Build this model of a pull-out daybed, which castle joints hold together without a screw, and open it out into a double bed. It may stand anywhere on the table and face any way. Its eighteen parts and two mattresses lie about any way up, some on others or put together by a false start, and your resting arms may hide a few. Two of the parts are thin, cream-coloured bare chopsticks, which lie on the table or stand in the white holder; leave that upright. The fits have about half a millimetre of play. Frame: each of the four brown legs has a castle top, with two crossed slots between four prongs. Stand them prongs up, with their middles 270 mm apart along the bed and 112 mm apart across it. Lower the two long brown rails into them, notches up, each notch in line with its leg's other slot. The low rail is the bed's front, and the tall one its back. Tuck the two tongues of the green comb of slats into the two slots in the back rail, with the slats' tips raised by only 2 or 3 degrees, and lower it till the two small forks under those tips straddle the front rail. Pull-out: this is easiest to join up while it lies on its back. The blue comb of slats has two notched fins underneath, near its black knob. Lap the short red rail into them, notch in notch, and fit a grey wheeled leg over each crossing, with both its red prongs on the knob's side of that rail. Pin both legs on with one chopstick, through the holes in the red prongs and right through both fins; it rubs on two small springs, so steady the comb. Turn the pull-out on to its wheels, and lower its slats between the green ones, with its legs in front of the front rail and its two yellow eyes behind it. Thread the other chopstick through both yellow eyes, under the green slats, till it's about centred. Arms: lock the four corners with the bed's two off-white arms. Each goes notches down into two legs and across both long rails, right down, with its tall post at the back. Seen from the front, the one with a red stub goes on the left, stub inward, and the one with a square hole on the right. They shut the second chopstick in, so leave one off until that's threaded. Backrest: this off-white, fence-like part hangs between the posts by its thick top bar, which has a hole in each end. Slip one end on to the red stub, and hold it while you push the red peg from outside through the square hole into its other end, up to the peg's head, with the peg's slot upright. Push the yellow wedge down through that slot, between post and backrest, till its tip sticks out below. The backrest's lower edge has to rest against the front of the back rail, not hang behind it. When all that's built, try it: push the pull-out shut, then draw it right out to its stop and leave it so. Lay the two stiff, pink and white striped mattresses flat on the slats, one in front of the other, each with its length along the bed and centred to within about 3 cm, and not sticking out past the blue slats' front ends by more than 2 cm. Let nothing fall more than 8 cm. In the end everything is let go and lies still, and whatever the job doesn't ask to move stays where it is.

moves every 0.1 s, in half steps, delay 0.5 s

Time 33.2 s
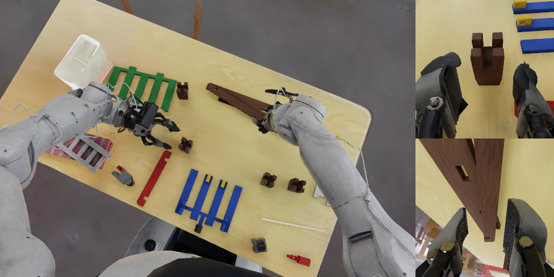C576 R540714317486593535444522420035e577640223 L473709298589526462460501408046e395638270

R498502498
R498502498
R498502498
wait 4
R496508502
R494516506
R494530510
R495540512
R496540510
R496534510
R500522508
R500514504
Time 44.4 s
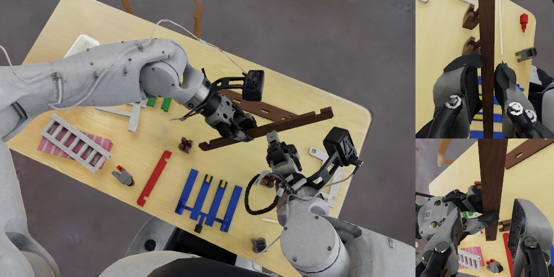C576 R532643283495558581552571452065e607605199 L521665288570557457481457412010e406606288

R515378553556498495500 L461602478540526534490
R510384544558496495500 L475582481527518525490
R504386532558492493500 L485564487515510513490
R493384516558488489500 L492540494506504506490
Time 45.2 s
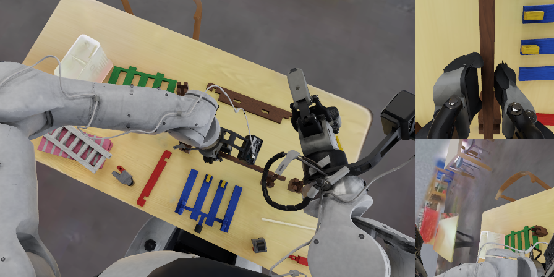C576 R534594295493509599557582496120e608595196 L505704284524596489461499408010e417611290

R441422439559472467500
R434450427554472461500
R428468419552472455500
R428500415548472450500
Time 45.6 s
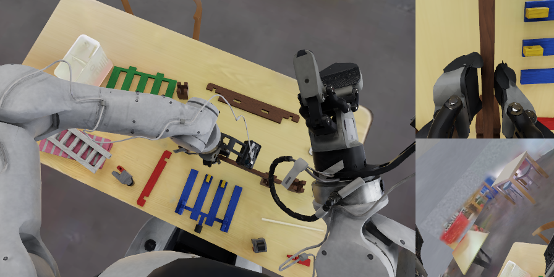C576 R528570292477468592563567539120e609595192 L505707284523597490460500408010e418612290

R430520413548472448500e505506482
R438550419543474446500e505510482
R446568424539476444500
R459588438533480442500
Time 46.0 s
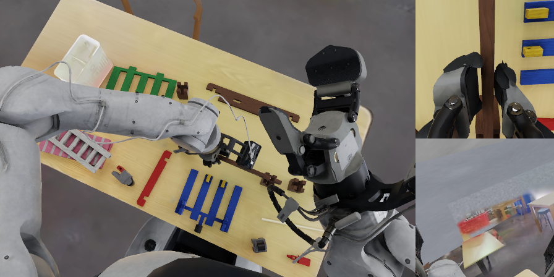C576 R513558276446445564563524574120e610594188 L505707284523597489461499408010e418613290

R469598443533482442500
R484610457531486442500
R494616464529488443500
R509620476527490443500
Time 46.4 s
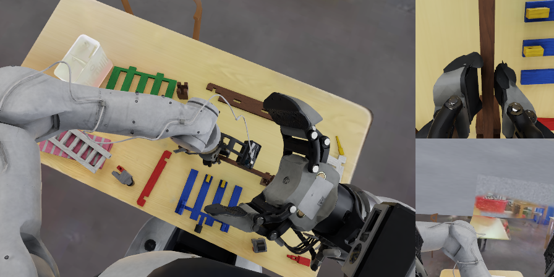C576 R499567257416457532546475585120e611594184 L505707284523597490461500408010e418613290

R519620483527492443500
R536618496525494445500e503512486
R544616502523496445500e503512488
R557610513523498447500
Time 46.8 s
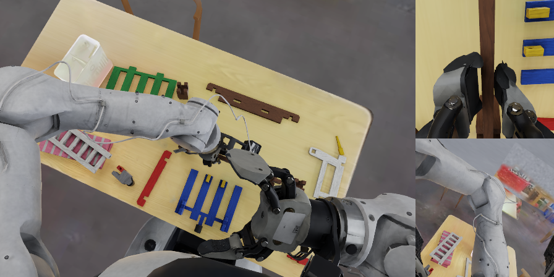C576 R494589247401492514516441579120e611594181 L505707284523597490461500408010e418613290

R565608517523498445500
R575598522522500447500
R583588528522500447500
R584582530520502453500
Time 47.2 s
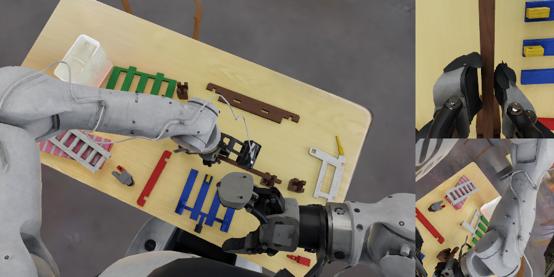C576 R500614245405531511484427566120e612594178 L505707284523597490461500408010e418613290

R580580530520502457500
R557586519513502469500
R533592510507502482500e500504504
R512596499500500494500e500508510
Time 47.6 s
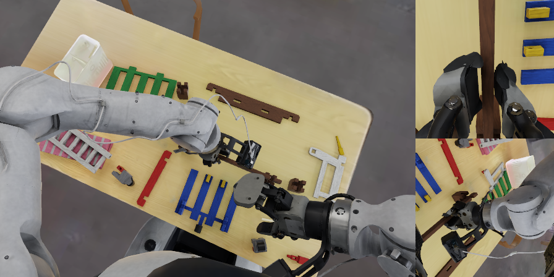C576 R515636249425563518453429553120e612595176 L505707284523597490461500408010e418613290

R502596494
R500574494
R500554494
R500526498
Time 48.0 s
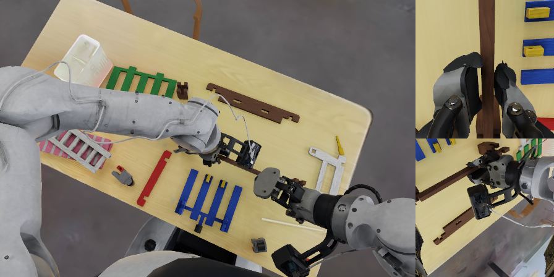C576 R528653255442576528438436546120e612596175 L505707284523597490461500408010e418613290

R500512498
hold
hold
hold
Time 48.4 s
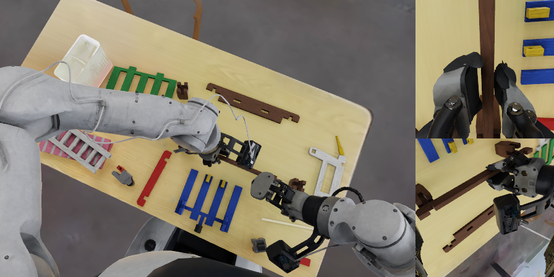C576 R528667254442577527438437546120e612598177 L505707284523597490461500408010e418613290

hold
hold
L500502500
L500504500
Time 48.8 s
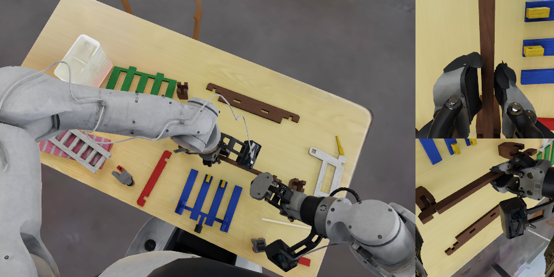C576 R528668254442577526438437547120e612599178 L505707284523597490461500408010e418613290

L500506500
L500508498
L502510498
L500510498
L500508498
L500508496
L500508498
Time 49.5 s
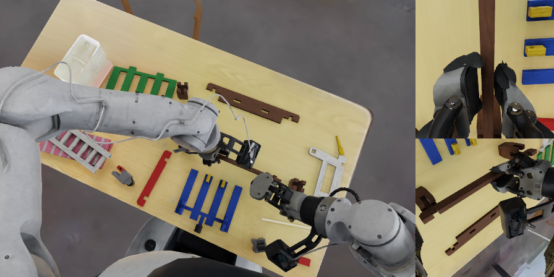C576 R528668254442577526438437547120e612599178 L505708284523597490461500408010e418614290

L498510496
L498510494
L496510492
L496510492
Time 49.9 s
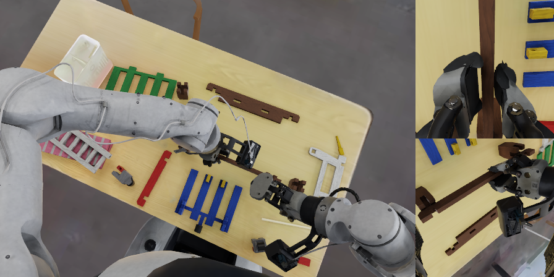C576 R528668254442577526438437547120e612599178 L505709284524597490461500408010e418614290

L494510492
L494510492
L494510492
L494510492
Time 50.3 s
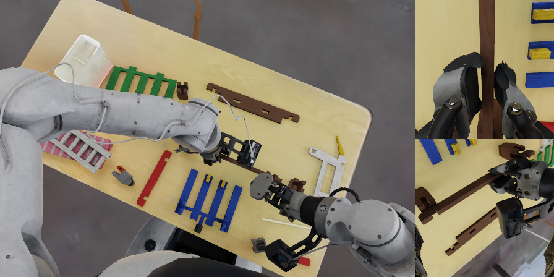C576 R528668254442577526438437547120e612599178 L506709285524597490461501408010e418614290

L494510492
L494510492
L494510492
L494510492
L494510492
L494510492
L494508492
L494506492
L494500492
L494496494
L496494496
L500492498
L502494498
L502496498
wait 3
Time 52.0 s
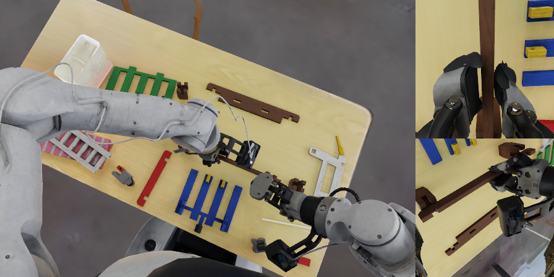C576 R528668254442577526438437547120e612599178 L505708284523597490461499408010e418614290

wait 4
L500502502498500500490
L498504502
L500506504498498500490
L500508502
L500510500
L500510498
L500510498
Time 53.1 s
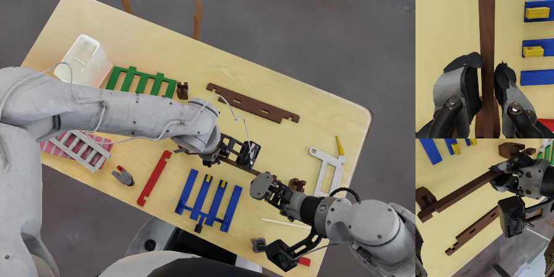C576 R528668254442577526438437547120e612599178 L505708284523597489461499408010e418614290

L500510500
L498508500
L496506500
L494506500
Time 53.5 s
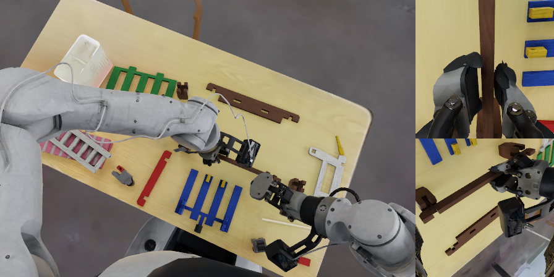C576 R528668254442577526438437547120e612599178 L505709284523597489462498408010e418614290

L496506500
L496506498
L496506500
L494506500
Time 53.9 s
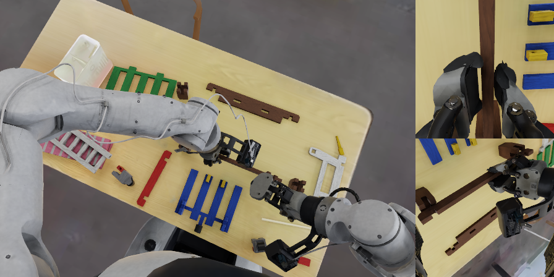C576 R528668254442577526438437547120e612599178 L505709284524596488461498408010e418615290

L496506500
L496506498
L496506500
L496506500
L496506500
L496506500
L496504500
L496500500
L496496500
L496492498
L498492498
L502492498
L504494500
L502494500
L502496500
L502496500
L504496500
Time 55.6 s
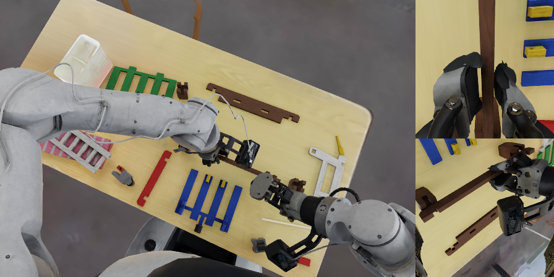C576 R528668254442577526438437547120e612599178 L504709284523597488461498408010e418614290

L504496500
L504496500
L504496500
L504496500
L502496500
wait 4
L500500500
L500502500500500502490
L500504500
L502506500
L500508502
L500510500
L498510500
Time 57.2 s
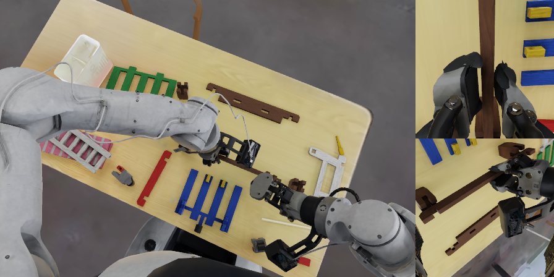C576 R528669254442577526438437547120e612599178 L504708284523597488461498408010e418614290

L500508498
L498506500
L498506500
L496506500
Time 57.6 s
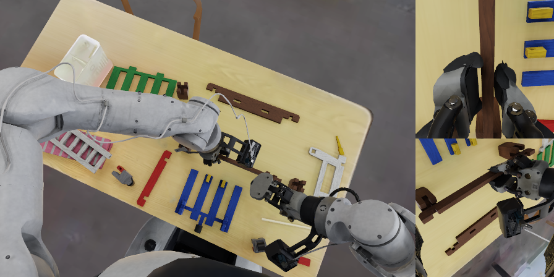C576 R528669254442577526438437547120e612599178 L505709284523597489461498408010e419614290

L496506500
L496506500
L496506500
L496506500
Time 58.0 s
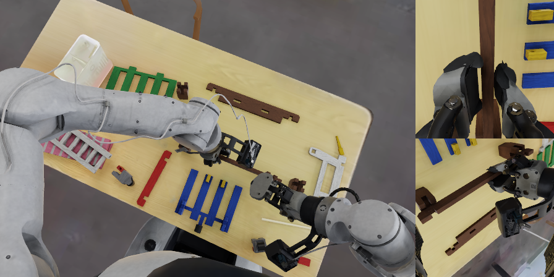C576 R528669254442577526438437547120e612599178 L505709284523597488461498408010e419615290

L496504500
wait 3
L498498500
L498496500
L500492500
L500490500
L502492500
L504494498
L506494498
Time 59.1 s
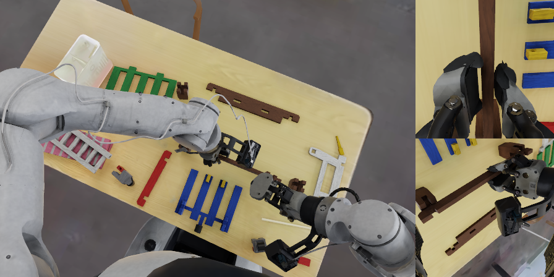C576 R528669254442577526438437547120e612599178 L505710284522597488461498408010e419615290

L506494498
L504494500
L504494500
L506494500
